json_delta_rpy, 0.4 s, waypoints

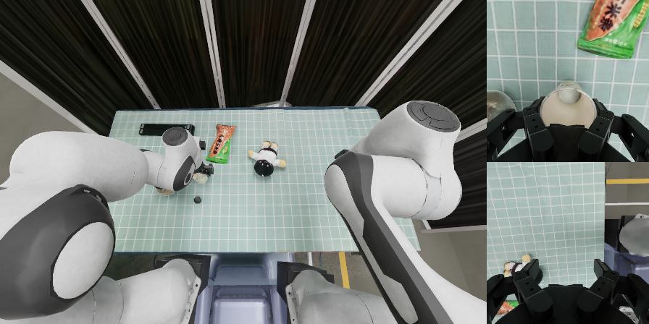R 322 -250 307, -4 0 -100, -100 -1 4, 85. L 405 218 61, 0 0 -100, 7 -100 0, 70. Camera 142 10 876, 38 3 -93, 7 -100 0

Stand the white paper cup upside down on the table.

{"left": {"position": {"x": 0.1, "y": 0.1, "z": 18.0}, "rotation": {"roll": 0.0, "pitch": 0.0, "yaw": -0.1}, "grip": 0.74}}
